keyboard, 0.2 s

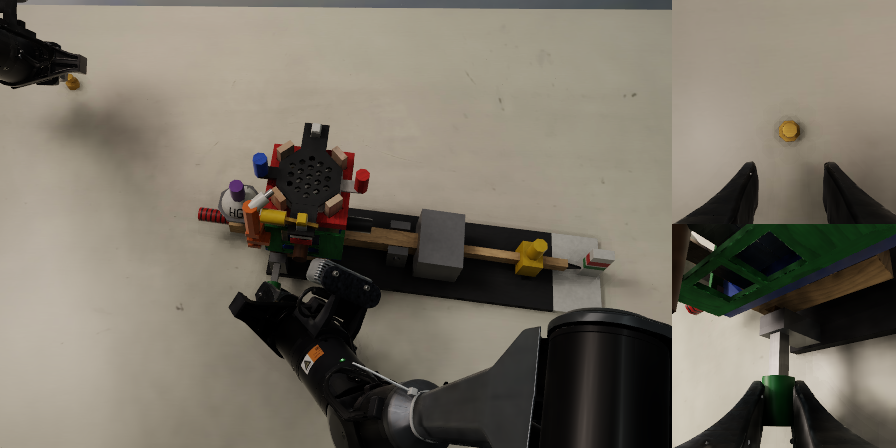R -65 669 239, -45 54 71, 70 71 -9, 17. L -374 631 537, 4 87 49, 100 0 -8, 37. Camera 705, 1 90 44, 100 -1 0

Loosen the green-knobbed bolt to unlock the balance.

R> x3
